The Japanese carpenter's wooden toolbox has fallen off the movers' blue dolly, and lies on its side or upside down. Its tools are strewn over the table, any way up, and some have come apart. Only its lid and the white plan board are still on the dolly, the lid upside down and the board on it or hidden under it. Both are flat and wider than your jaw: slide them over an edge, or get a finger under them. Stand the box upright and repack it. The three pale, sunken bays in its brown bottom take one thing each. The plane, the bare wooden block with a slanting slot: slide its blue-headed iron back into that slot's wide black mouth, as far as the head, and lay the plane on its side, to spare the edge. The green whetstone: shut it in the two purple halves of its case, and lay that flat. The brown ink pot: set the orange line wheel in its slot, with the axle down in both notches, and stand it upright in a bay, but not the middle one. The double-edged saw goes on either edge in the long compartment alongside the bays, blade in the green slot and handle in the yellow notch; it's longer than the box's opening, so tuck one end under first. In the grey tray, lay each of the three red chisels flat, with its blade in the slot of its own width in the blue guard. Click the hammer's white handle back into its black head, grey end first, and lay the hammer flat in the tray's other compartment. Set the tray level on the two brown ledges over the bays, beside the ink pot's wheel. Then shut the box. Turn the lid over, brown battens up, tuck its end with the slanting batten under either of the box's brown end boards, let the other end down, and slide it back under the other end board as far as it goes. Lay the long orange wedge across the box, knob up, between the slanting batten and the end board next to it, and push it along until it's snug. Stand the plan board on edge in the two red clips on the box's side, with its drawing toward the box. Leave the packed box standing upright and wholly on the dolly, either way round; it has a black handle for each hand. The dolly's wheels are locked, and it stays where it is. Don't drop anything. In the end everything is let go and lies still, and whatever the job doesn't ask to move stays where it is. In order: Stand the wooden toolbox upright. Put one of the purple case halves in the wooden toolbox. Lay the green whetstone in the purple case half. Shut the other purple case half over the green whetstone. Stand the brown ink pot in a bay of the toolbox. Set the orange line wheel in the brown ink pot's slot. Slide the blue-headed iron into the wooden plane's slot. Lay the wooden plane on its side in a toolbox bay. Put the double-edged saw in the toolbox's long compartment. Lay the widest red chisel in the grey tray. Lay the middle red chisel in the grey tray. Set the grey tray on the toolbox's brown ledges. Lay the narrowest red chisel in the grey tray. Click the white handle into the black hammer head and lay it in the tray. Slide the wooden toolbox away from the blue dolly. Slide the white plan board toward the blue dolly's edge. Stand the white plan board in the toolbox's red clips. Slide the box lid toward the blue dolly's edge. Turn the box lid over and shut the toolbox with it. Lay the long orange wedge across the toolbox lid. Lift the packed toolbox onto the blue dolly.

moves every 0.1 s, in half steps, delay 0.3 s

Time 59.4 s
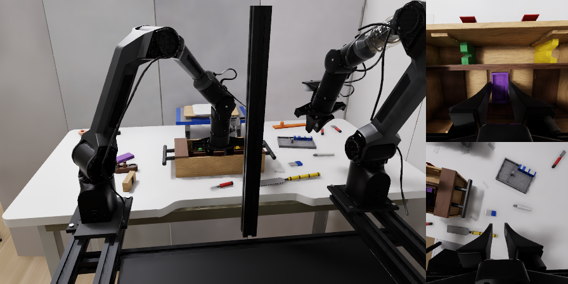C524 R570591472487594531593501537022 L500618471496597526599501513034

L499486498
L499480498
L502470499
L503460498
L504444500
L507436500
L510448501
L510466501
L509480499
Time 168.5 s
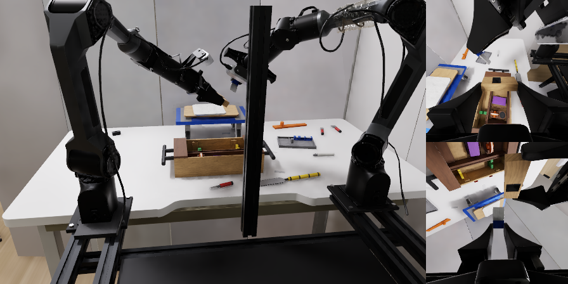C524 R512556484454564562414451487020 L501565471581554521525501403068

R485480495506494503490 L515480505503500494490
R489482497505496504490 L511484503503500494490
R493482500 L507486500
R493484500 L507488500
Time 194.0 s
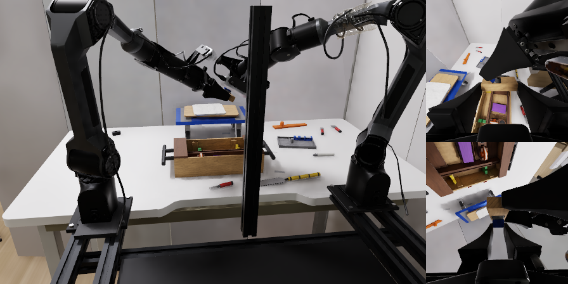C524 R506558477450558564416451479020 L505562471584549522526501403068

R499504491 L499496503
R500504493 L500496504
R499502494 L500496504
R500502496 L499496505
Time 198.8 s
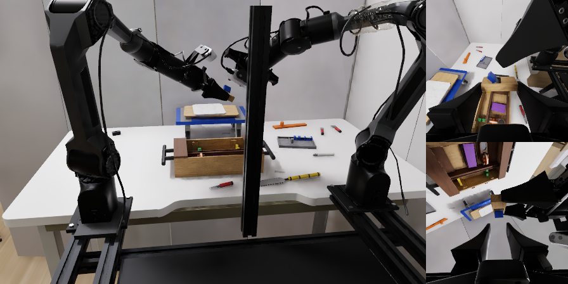C524 R511553471450558564416449482031 L504562471584550523527499404067

R536532498482534517500 L457524518475452493490
R536532498482534517500 L458524515474450494490
R536532498482532517500 L458524515474450494490
R535532496482532517500 L455524514474450494490
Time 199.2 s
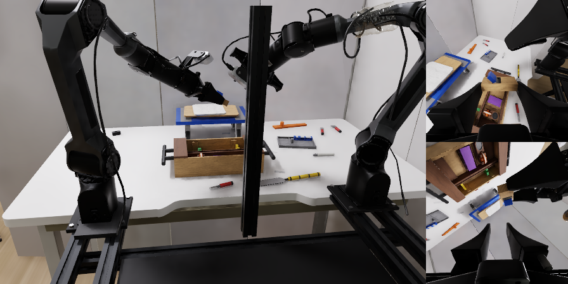C524 R516555472456559568420440501031 L499566470579552533544488411068

R535532496482534517500 L455524514475450493490
R535532496482534517500 L456526512475452493490
R537532497482534517500 L456526512476452495490
R538532499482534517500 L456526512476452495490
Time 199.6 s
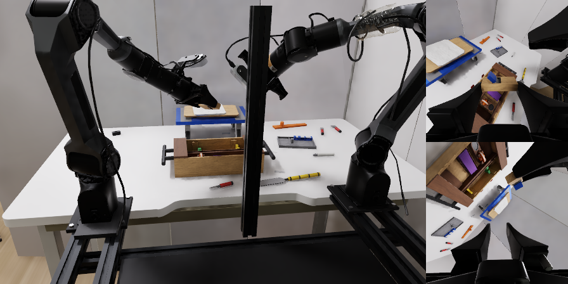C524 R521559472463561570430432522031 L491570471570556544565475428068

R538532499481534518500 L455526510476452495490
R539532496481536518500 L453526511475452496490
R539534496479536519500 L452526509476452498490
R541536495479536519500 L453526511477452497490
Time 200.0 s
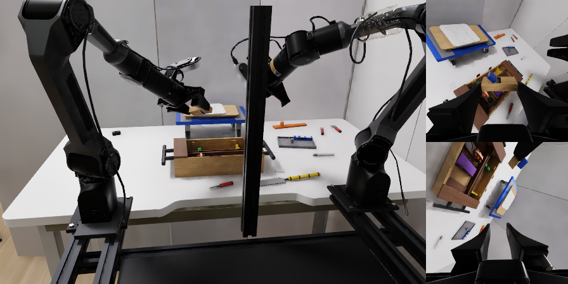C524 R526562473469563571444428540031 L485574472560560552579464450068

R541536495479536519500 L453526511479452496490
R540536493481536518500 L451524512479452496490
R538536494480536517500 L453522511479452496490
R538536494478536518500 L456520512481454495490
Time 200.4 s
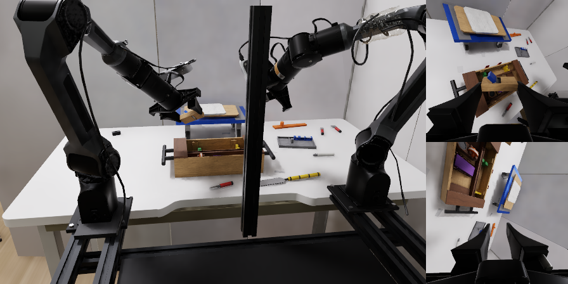C524 R531565473475567570462427557031 L478579471549568555587457477067

R538536494479536519500 L455520514482454497490
R540536493479536519500 L455518514484454496490
R540536493479536519500 L456520516481452495490
R537536492479534519500 L460522514480454493490
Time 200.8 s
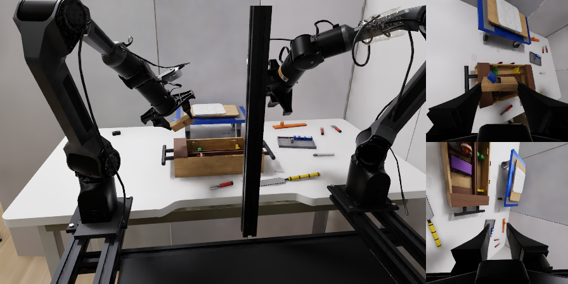C524 R537568473482571568483430569031 L471584471535576555589454506067

R537536492479534519500 L461524513478456494490
R536536491479534519500 L460522511478456494490
R532534491480534521500 L460522511478456494490
R530534492480534521500 L460524511479456496490
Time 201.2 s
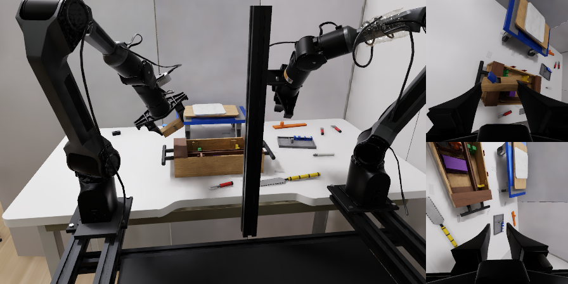C524 R543572474487576564506436577031 L463588471523582552583455534068

R530534492480534521500 L460524511479456496490
R530532492480532521500 L462524510478456494490
R527532491481532523500 L462524510478456494490
R527532491481532523500 L462526510478456494490
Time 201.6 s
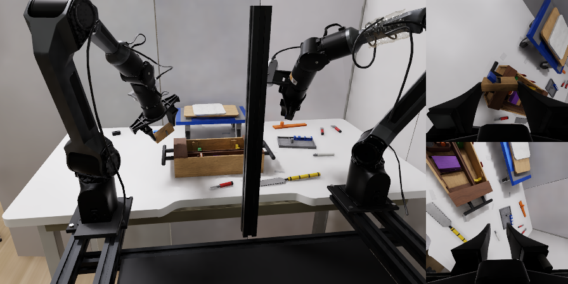C524 R549576474492581558529446579031 L457592471512588545570460559068

R527532491481532523500 L461526509478456494490
R527532491481532523500 L461526509478456494490
R526532492481532523500 L461526509478456494490
R526532492481532523500 L461526509478456494490
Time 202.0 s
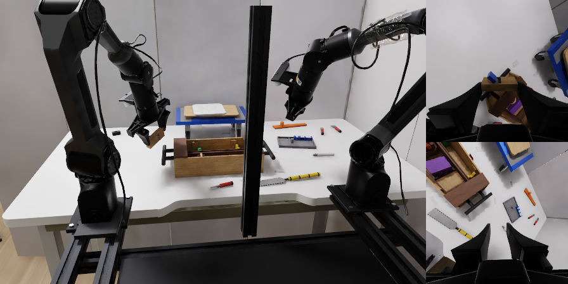C524 R555579474494585552550458575031 L450596470504594534552468579068

R526532492481532523500 L462528506478456494490
R526532492483530522500 L464528505478456494490
R524532493483530522500 L464528505477454492490
R525532495483530522500 L464528505475454493490
